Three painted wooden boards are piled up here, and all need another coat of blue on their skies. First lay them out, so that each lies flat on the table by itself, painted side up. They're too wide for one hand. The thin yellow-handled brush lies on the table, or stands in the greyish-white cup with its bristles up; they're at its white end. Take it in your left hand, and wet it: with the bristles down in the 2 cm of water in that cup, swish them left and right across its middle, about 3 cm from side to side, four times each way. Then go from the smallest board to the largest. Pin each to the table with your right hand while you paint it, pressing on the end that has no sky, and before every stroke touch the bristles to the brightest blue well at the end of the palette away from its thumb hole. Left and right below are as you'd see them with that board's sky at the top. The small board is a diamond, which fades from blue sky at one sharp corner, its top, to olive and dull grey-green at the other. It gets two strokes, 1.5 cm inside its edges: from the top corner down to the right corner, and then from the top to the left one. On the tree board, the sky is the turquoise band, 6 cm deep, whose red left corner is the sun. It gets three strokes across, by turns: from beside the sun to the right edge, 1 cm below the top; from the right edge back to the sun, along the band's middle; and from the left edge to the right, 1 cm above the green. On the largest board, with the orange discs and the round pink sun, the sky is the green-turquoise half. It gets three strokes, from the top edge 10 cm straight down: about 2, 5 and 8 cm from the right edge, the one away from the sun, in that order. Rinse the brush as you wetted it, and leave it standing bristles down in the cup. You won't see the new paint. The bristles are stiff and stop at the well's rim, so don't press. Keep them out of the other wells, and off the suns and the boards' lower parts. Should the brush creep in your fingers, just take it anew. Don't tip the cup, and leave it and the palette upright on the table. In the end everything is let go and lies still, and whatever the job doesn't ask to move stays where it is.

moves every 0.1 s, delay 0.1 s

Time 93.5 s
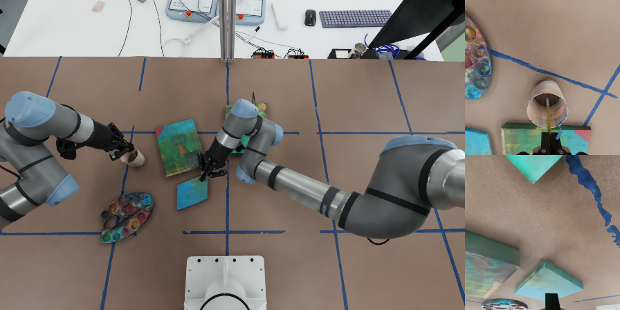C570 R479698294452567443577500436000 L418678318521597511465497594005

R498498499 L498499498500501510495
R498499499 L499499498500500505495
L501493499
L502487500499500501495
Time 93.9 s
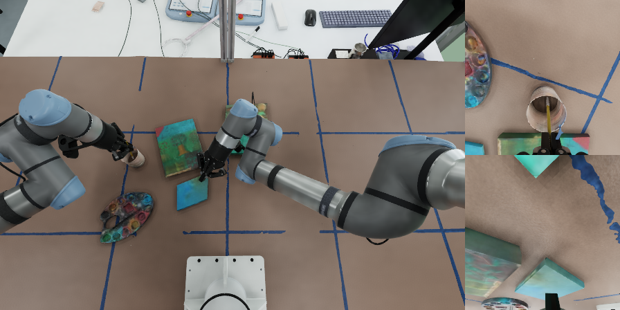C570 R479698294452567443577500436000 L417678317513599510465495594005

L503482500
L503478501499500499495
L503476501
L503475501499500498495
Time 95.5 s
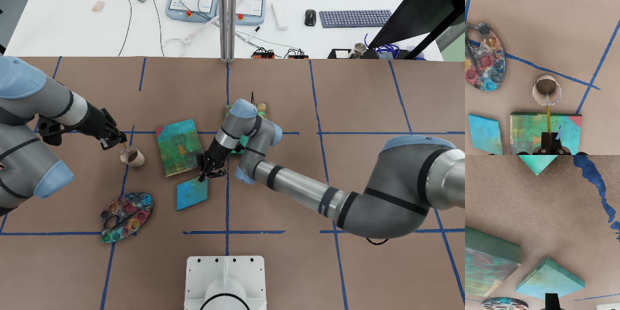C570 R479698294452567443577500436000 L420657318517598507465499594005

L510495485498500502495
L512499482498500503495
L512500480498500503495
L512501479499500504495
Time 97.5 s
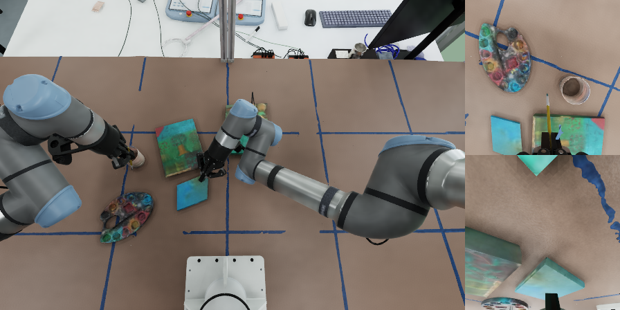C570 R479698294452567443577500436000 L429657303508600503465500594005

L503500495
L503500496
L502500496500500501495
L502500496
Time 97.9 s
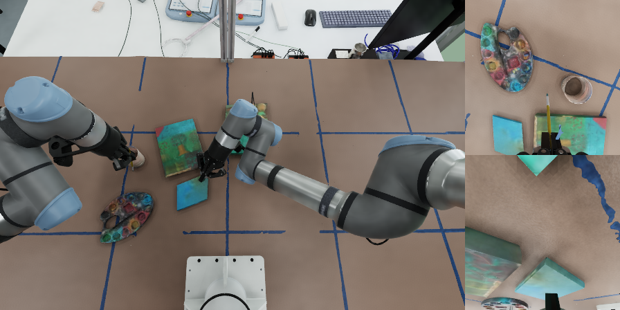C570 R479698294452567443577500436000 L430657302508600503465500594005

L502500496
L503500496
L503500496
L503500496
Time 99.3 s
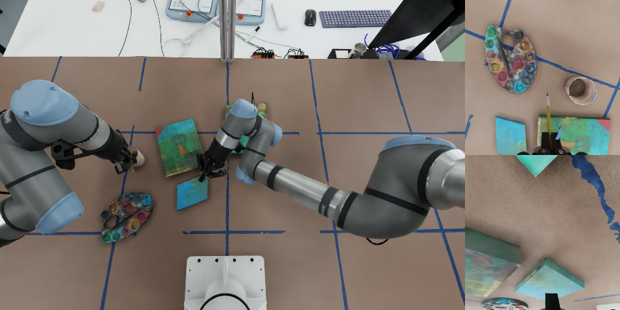C570 R479698294452567443577500436000 L431658299505600502464500593004

R497506501 L506518491496487506495
R497507500 L506520490496485506495
R497508500 L506521489496485507495
R497508499 L506521489495484507495
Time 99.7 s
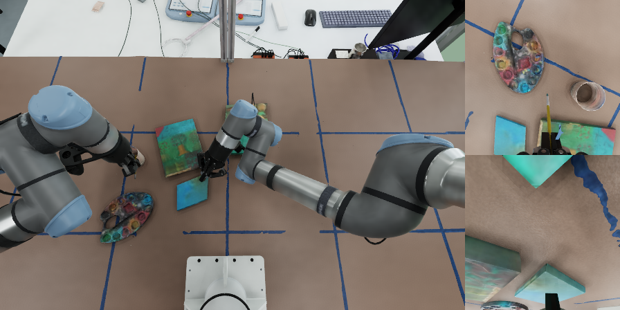C570 R479700294452567443577500436000 L433661297501600499455501589004

R497508499 L506520489495484507495
R497506499 L506520489495484507495
R498505499 L507520489495484507495
R498504499 L507521489496484507495
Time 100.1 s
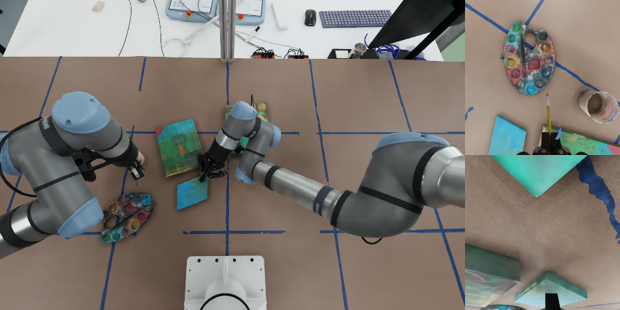C570 R479702294452567443577500436000 L434666294495600495443502582004

R498504499 L506521489496485506495
R498503499 L506521489496485506495
R498503499 L506522490496486506495
R499502499 L506522490496486506495
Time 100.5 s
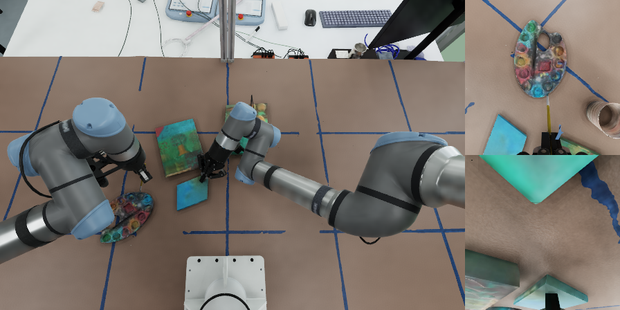C570 R479703295452567443577500436000 L436671292491599490433501574004

R499503499 L506523490496486506495
R500503499 L505520492496488505495
R500503498 L503521494497491504495
R501504498 L502521496498494503495
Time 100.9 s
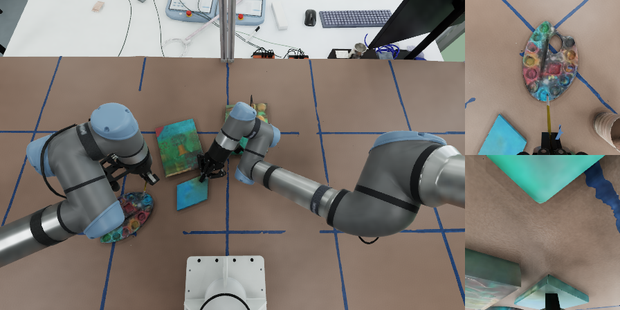C570 R478703295452567443577500436000 L437676290488598487426500567004

R501505498 L502523498499496502495
R501505498 L502520499
R501505498 L502517501
R501505498 L503513503
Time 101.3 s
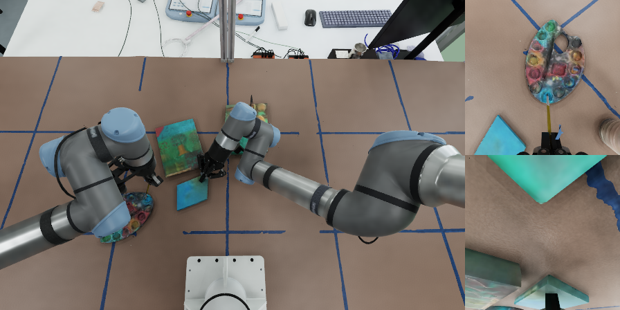C570 R478703295452566443577500436000 L438681289487598485423500564004

R501505498 L503510504
R501505498 L504508505
R501505498 L504507506
R501505498 L504506506
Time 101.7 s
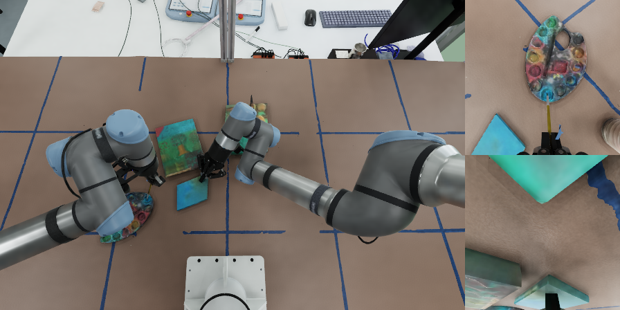C570 R478703295452566443577501436000 L439683290487598485423500564004

R501505498 L503505505
R501505498 L502504504
R501505498 L501502503
R501505498 L500501502
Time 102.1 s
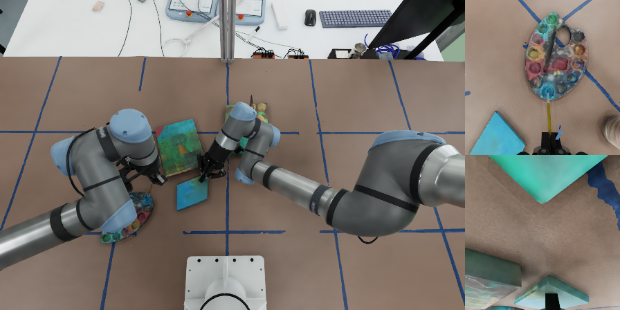C570 R478703295452566443577501436000 L440684291487598485423500564004

R501505498 L498497501
R501505498 L498493500
R501505498 L497490499
R501505498 L497488498
R501505498 L496488497
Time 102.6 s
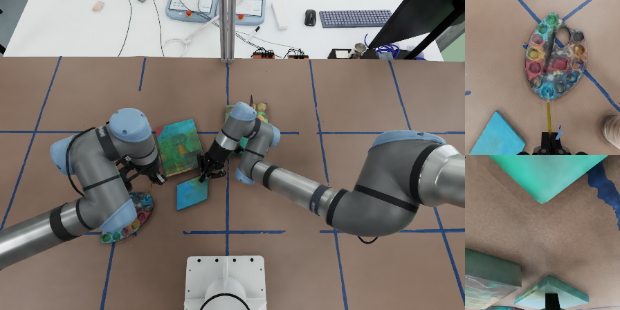C570 R478703295452566443577501436000 L440683291487598485423500564004

R501505498 L496489497
R501505498 L497489498
R501505498 L497490498
R501505498 L497491498
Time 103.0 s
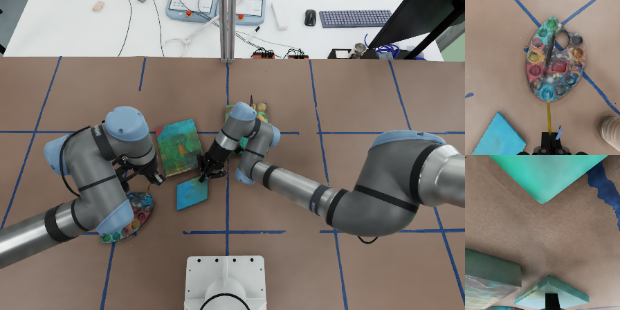C570 R478703295452566443577501436000 L439680290487598485423500564004

R501505498 L497492498
R501505498 L497493498
R501505498 L498493499
R501505498 L498494499
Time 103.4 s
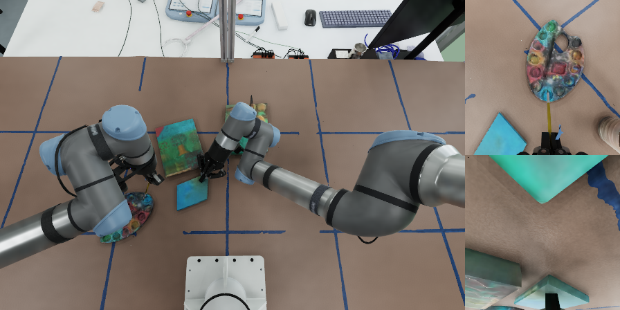C570 R478703295452566443577501436000 L439678290487598485423500564004

R501505498 L498495499
R501505498 L498495499
R501505498 L498495499
R501505498 L498495499
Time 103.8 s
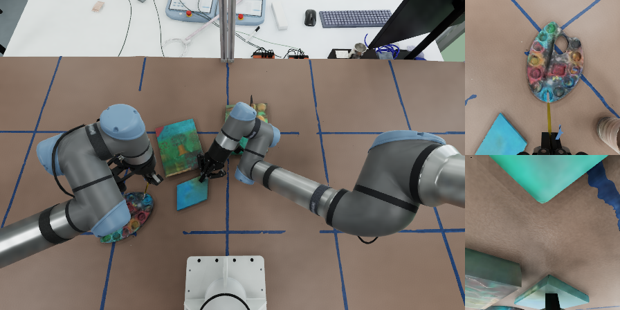C570 R478703295452566443577501436000 L439677289487598485423500564004

R501505498 L498496499
R501505498 L498496499
R501505498 L498496500
R501505498 L498496500
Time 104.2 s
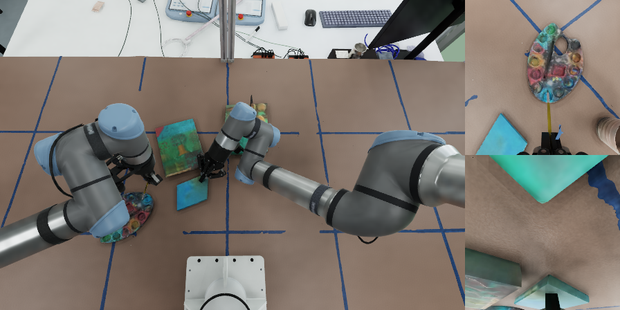C570 R478703295452566443577501436000 L438676289487598485423500564004

R501505498 L498496500
R501505498 L498495499
R501505498 L498496499
R501505498 L498497499
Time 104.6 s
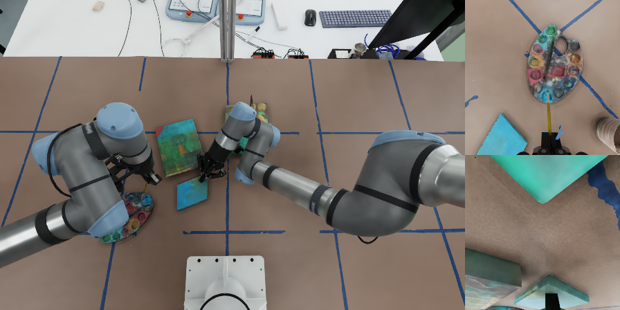C570 R478703295452566443577501436000 L438675289487598485423500564004

R501505498 L499498500
R501505498
R502505498
R502505498
R501505498
R501505498
R502505498
R502505498
R502505498
R502505498
R502505499
R502505498
R502505498 L513501498501498499495
R502505498 L541501495503493498495
R502505498 L569500489505488496495
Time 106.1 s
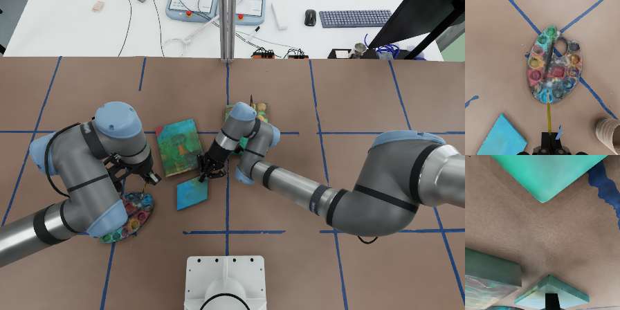C570 R478703295452566443577501436000 L439675289487598485422500563004

R502505498 L577499487505487496495
R502505498 L563499489504489496495
R502505498 L542499492503493497495
R502505499 L524499495501496498495
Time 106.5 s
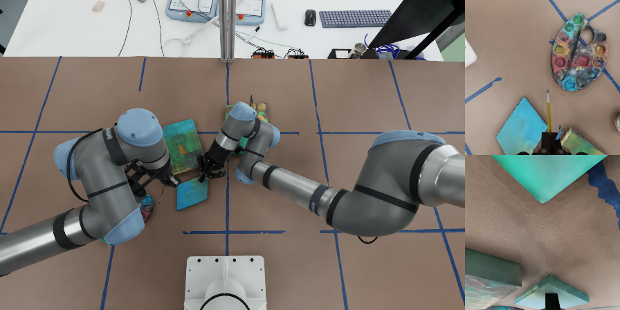C570 R478703295452566443577501436000 L456675286492599488416500555004

R502505499 L512499498
R502505498 L506500499
R502505498 L503500499
R502505498 L502500499
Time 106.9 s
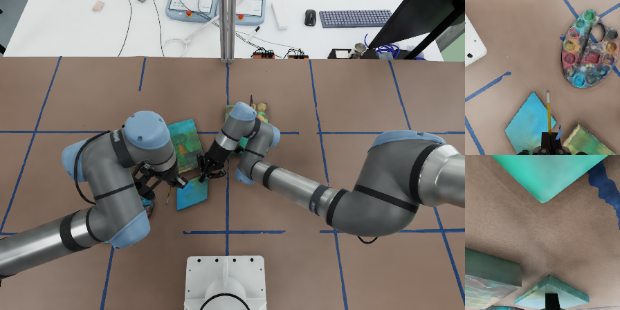C570 R478703295452566443577501436000 L458674286493599488416500553005

R502505498
R502505498
R502505498
R502505498
R502505498
R502505498
R502505498
R502505498 L499500500500491501495
R502505498 L499500500500483501495
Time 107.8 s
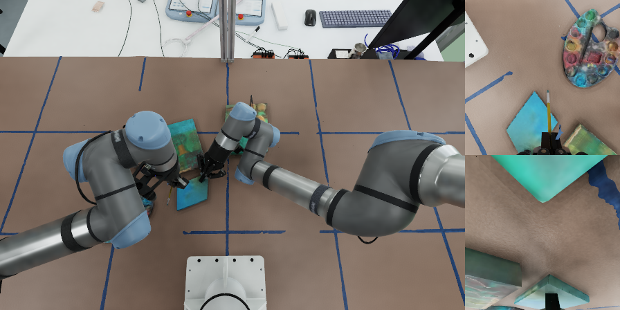C570 R478703295452566443577501436000 L459674286493599488415501553005

R502505499 L499501500500475500495
R502505499 L499501501500470500495
R502505498 L500501501500467500495
R502505498 L500502501500466500495
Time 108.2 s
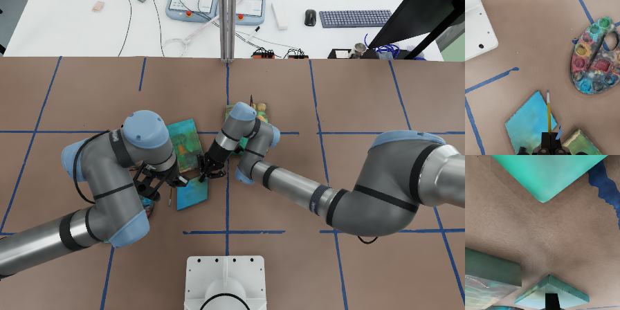C570 R478703295452566443577501436000 L459674286495599487407500538005

R502505498 L500502501500465500495
R502505498 L500502501500465500495
R502505498 L500506503500469500495
R502505498 L499510504500473500495
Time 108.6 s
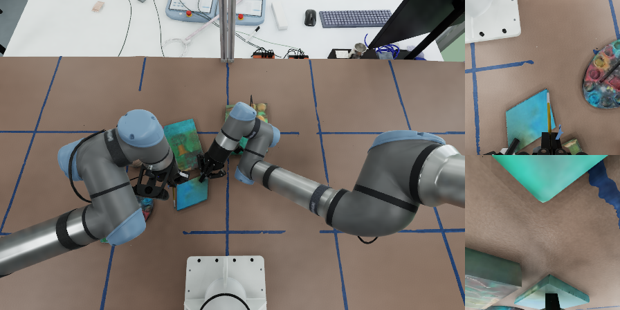C570 R478703295452566443577501436000 L459675286499599486400500507005

R502505498 L499515505500481500495
R502505498 L499519506500488500495
R502505498 L499519506500493500495
R502505498 L499516507500496500495
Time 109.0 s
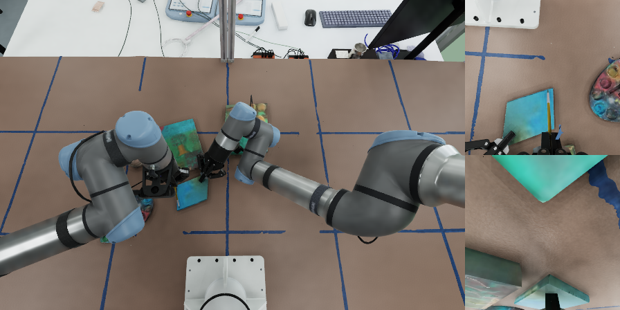C570 R478703295452566443577501436000 L459679287501599486400500492005

R502505498 L499514507
R502505499 L499511507
R502505498 L499509508
R502505498 L499507509
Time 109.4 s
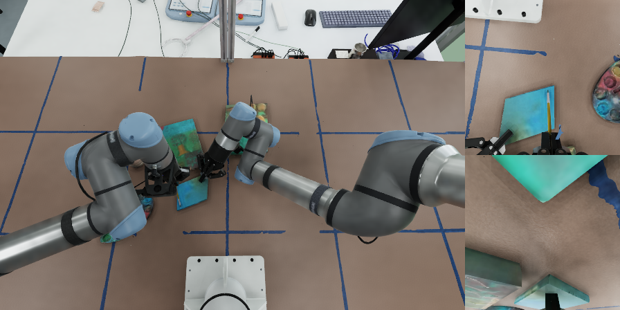C570 R478703295452566443577501436000 L458682288501599486401500490005

R502505498 L500506509
R502505498 L500505512
R502505498 L499503515
R502505498 L499502517
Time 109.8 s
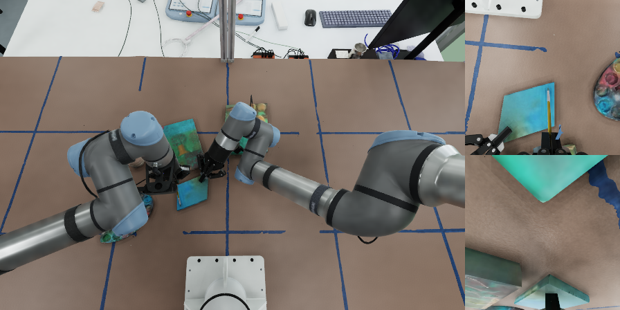C570 R478703295452566443577501436000 L458683290501599486401500490004

R502505498 L499501519
R502505498 L499500519
R502505499 L499500519
R502505499 L499500520
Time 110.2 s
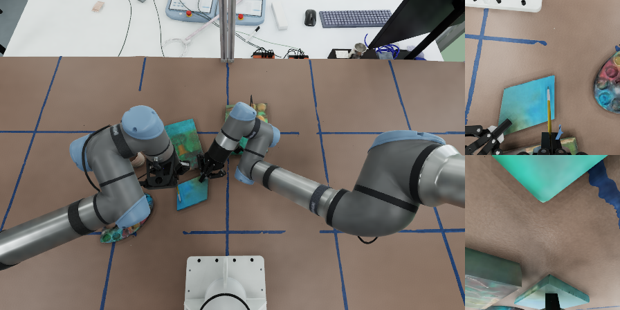C570 R478703295452566443577501436000 L458684294501599486401500490004

R502505498 L499500520
R502505498 L499500520
R502505498 L499500520
R502505498 L498500520
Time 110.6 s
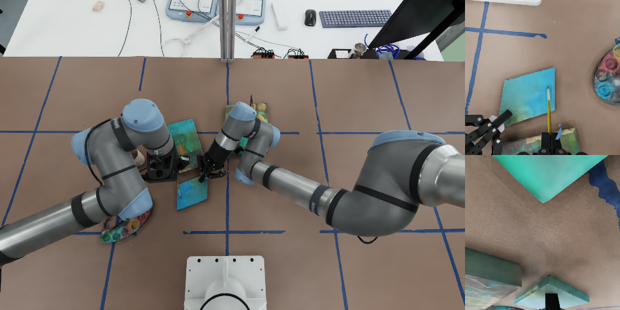C570 R478703295452566443577501436000 L457684299501599486401500490004

R502505498 L498500520
R502505498 L498500520
R502505498 L499500520
R502505499 L499500520
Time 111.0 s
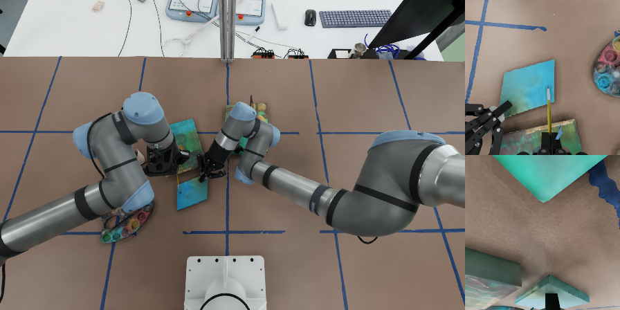C570 R478703295452566443577501436000 L457684303501599486401500490004

R502505498 L499499520
R502505498 L499499515
R502505498 L500499511
R502505498 L500499507
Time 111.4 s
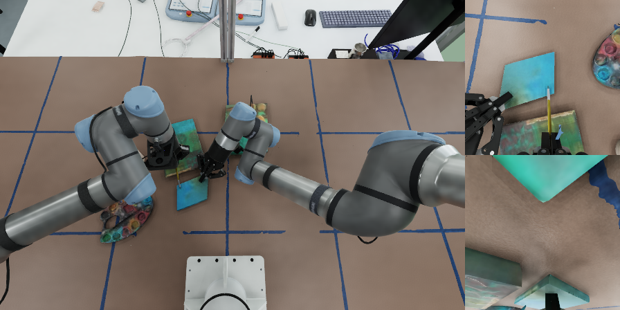C570 R478703295452566443577501436000 L456684307501599486401500490004

R502505498 L500493504
R502505498 L501487503
R502505498 L500482502
R502505498 L501477501
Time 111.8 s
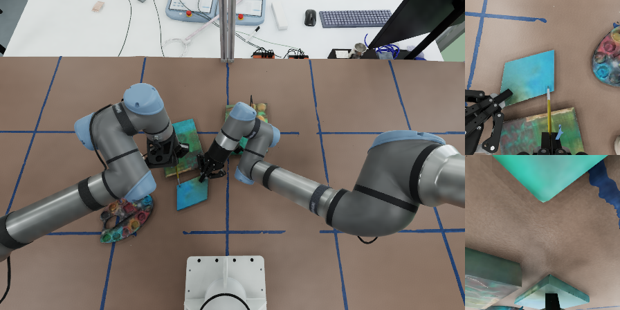C570 R478703295452566443577501436000 L456683308501599486401500490004

R502505498 L501475501
R502505498 L501474501
R502505498 L501477501
R502505498 L501483501
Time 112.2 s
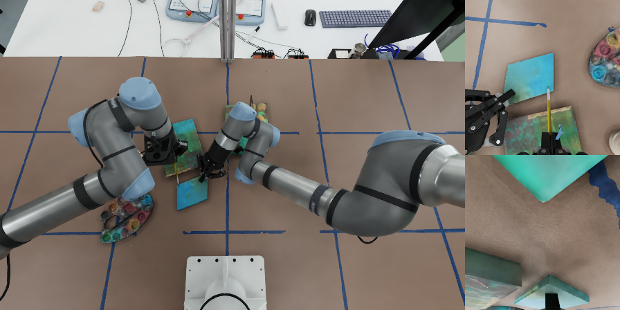C570 R478703295452566443577501436000 L456677308501599486401500490004

R502505498 L501489501
R502505499 L501493501
R502505498 L501496501
R502505498 L501497501
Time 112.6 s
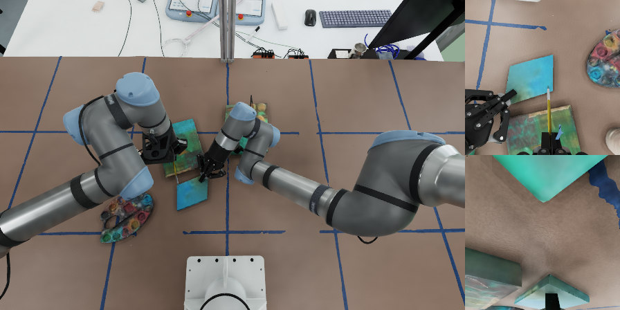C570 R478703295452566443577501436000 L456675308501599486401500490004

R502505498
R502505498
R502505498
R502505498
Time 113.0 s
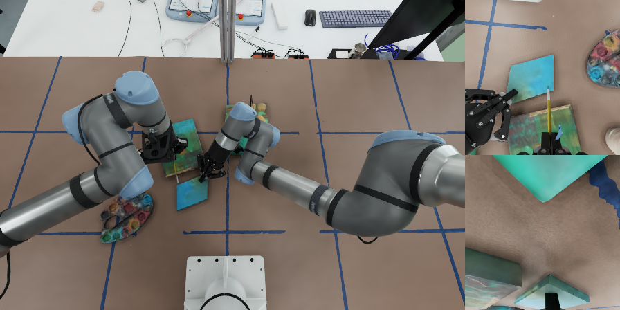C570 R478703295452566443577501436000 L457674308502599486401500490004

R502505498
R502505498
R502505499
R502505498
R502505498 L497502497501503500495
R502505498 L492503491502510500495
R502505498 L483505482503520499495
R502505498 L475505472504531499495
R502505498 L467504464505541498495
R502505498 L462502459505548498495
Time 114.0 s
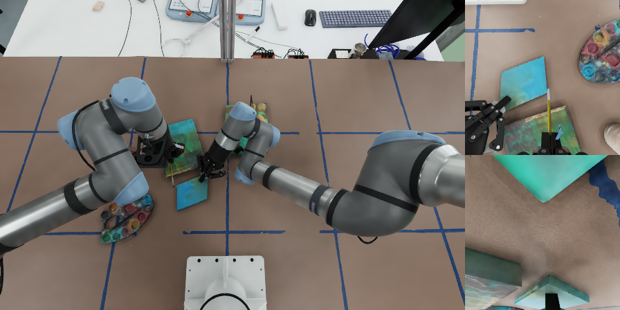C570 R478703295452566443577501436000 L452675304500599488400501508004

R502505498 L460499457505551499495
R502505498 L461497458505550499495
R502505499 L466495463504544500495
R502505499 L474495472503534500495
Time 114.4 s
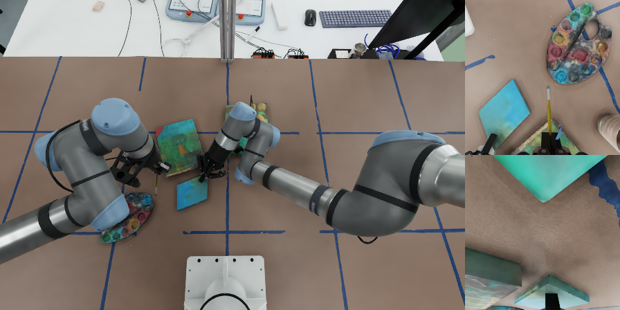C570 R478703295452566443577501436000 L443675294497600493412501547004

R502505498 L483496481502523500495
R502505498 L490497489501514500495
R502505498 L494498494501507500495
R502505498 L497499497501504500495
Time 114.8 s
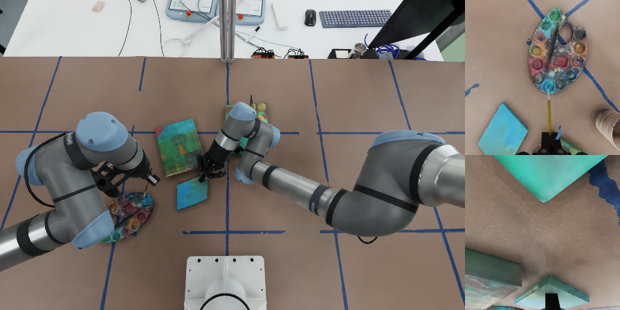C570 R478703295452566443577500436000 L439674290496600495422500563004

R502505498 L499499498
R502505498
R502505499
R502505499
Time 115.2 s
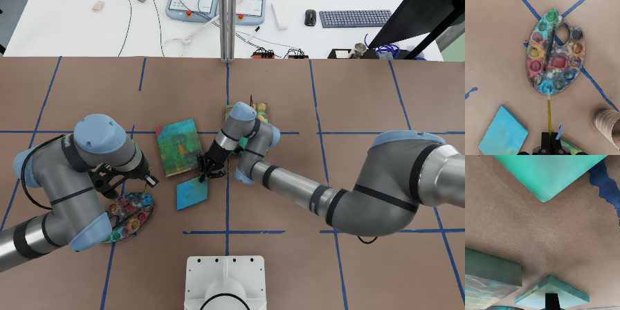C570 R478703295452566443577500436000 L439674289496600496423500564004

R502505498
R502505498
R502505498
R502505498
R502505498
R502505498
R502505498 L500506500
R502505498 L500512500
R502505498 L500518500
R502505498 L500519499
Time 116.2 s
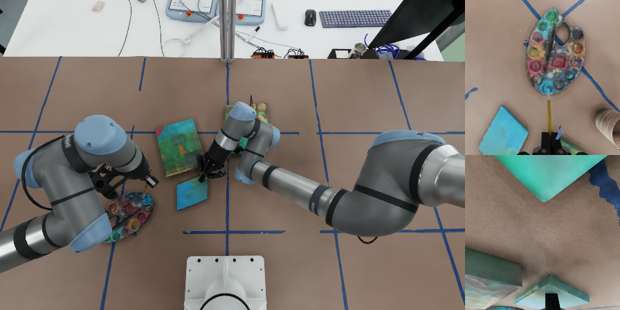C570 R478703295452566443577501436000 L439676289496600496423500564004

R502505498 L500521500
R502505498 L501522501
R502505498 L501517501
R502505498 L501514502
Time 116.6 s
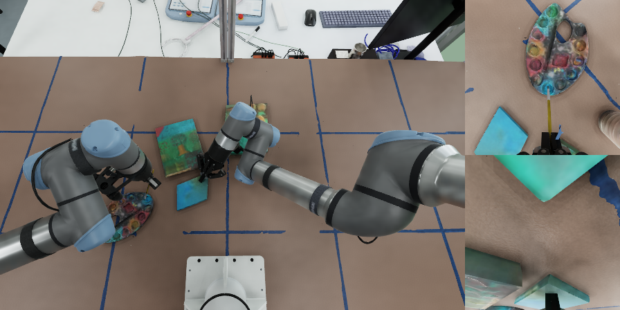C570 R478703295452566443577501436000 L439680289496600496423500564004

R502505498 L502510503
R502505498 L503508504
R502505499 L504506505
R502505498 L505506505
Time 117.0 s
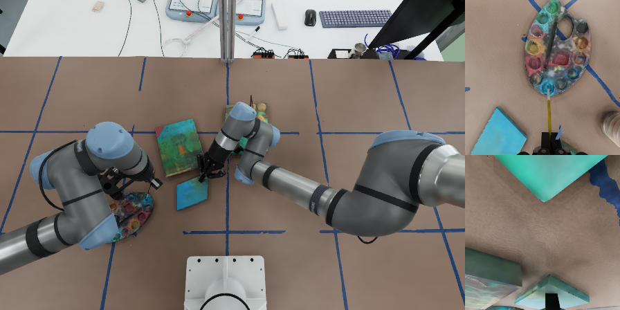C570 R478703295452566443577501436000 L439683290496600496423500564004

R502505498 L505505505
R502505498 L504504504
R502505498 L502503503
R502505498 L501502502
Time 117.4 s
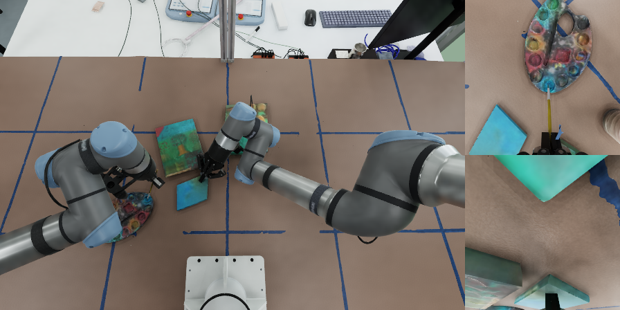C570 R478703295452566443577501436000 L440684291496600496423500564004

R502505498
R502505499 L499495500
R502505498 L497489498
R502505498 L496483497
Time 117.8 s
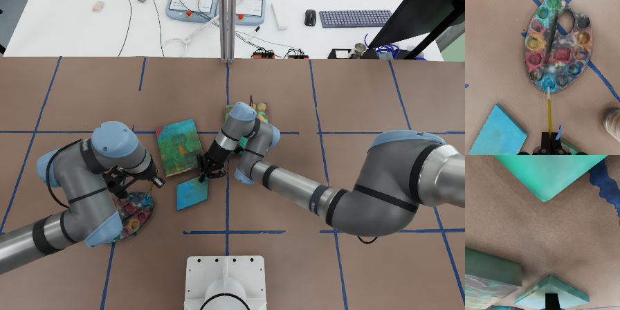C570 R478703295452566443577501436000 L441684291496600496423500564004

R502505498 L496478495
R502505498 L495476495
R502505498 L495475494
R502505498 L495476494
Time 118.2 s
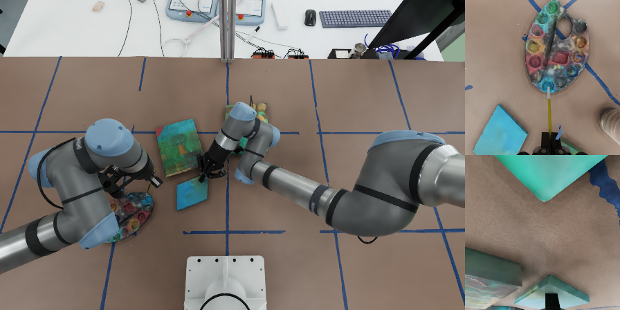C570 R478703295452566443577501436000 L440679290496600496423499564004

R502505499 L496482495
R502505498 L497487497
R502505498 L498492498
R502505498 L498495499
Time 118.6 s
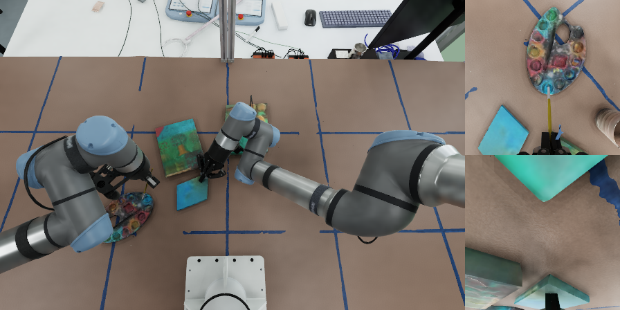C570 R478703295452566443577501436000 L439675289496600496423499564004

R502505498 L499497499
R502505498 L499498499
R502505498
R502505498
